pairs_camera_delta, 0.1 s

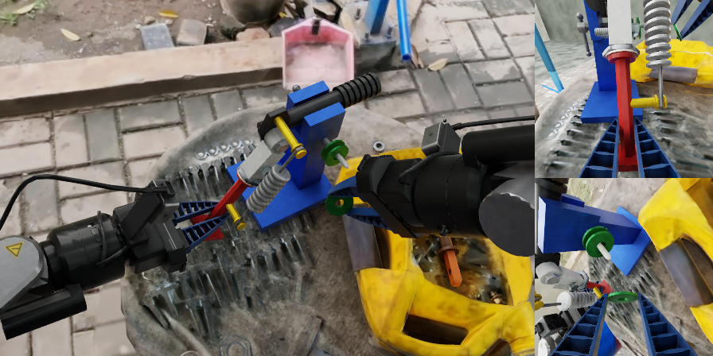R 100 33 795, -57 4 82, 66 63 42, 37. L -71 50 871, 84 -28 46, 48 78 -40, 16. Camera 849, 7 -50 -87

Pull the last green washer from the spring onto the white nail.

R: position x=+16 y=-14 z=+2 rotation rx=+17.2 ry=+1.5 rz=-17.9 grip=-12 | L: position x=-1 y=+2 z=+2 rotation rx=-0.1 ry=-0.4 rz=+0.1 grip=-16
